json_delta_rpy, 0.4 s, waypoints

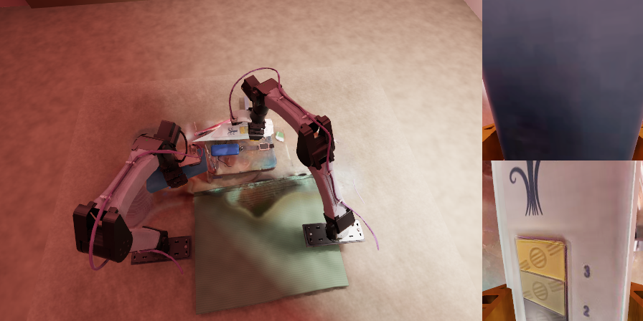R 421 -56 83, 1 23 -97, 100 0 1, 66. L 249 232 130, 20 -2 -98, -93 -32 -19, 81. Camera -161 27 948, 46 -3 -89, -9 -100 -2

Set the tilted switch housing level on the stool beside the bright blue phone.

{"right": {"position": {"x": -0.9, "y": 1.3, "z": 4.2}, "rotation": {"roll": 0.5, "pitch": 0.0, "yaw": 0.0}, "grip": 0.88}, "left": {"position": {"x": 0.2, "y": -0.1, "z": 0.3}, "rotation": {"roll": 0.0, "pitch": -0.1, "yaw": 0.0}, "grip": 0.64}}
